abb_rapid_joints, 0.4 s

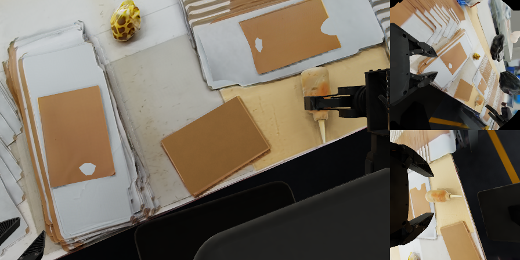R joints -40 -85 75 -139 55 -11 64, 275 -266 105, 26 -5 -96, 19 98 0, 108. L joints 68 23 45 -133 14 12 -55, 181 366 143, 53 -47 -70, -67 -74 0, 50. Camera 158 56 857, 17 -5 -98, -26 -97 0
T_ROB_R: MoveAbsJ [-39.5,-85.3,74.7,-139.0,55.2,-10.8,64.0], vmax, fine, tool0;
T_ROB_R: g_MoveTo 107.7;
T_ROB_L: MoveAbsJ [68.2,22.9,45.4,-132.5,14.2,11.9,-55.0], vmax, fine, tool0;
T_ROB_L: g_MoveTo 50.4;

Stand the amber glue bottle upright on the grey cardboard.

T_ROB_R: MoveAbsJ [-37.2,-77.8,76.5,-128.0,60.8,-12.1,59.6], vmax, fine, tool0;
T_ROB_R: g_MoveTo 108.0;
T_ROB_L: g_MoveTo 50.1;
